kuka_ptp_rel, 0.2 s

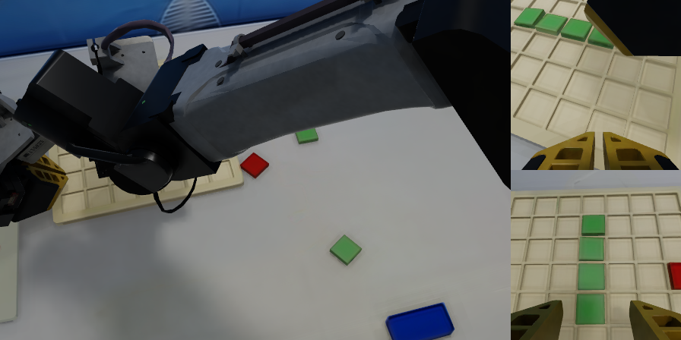R joints 55 121 80 -18 36 46, 360 116 45, 71 1 -70, -1 -100 -3, 44. L joints 20 113 59 -37 52 93, 341 218 19, 27 -73 -62, -95 -32 -3, 4. Camera -40 95 546, 53 -15 -84, -27 -96 0

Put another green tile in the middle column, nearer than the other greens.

R: PTP_REL {A1 -4.76, A2 -8.56, A3 -11.01, A4 2.26, A5 -5.04, A6 -2.91}
R: GRIP(44.7)
L: PTP_REL {A1 0.05, A2 -0.12, A3 -0.18, A4 0.02, A5 0.00, A6 0.06}
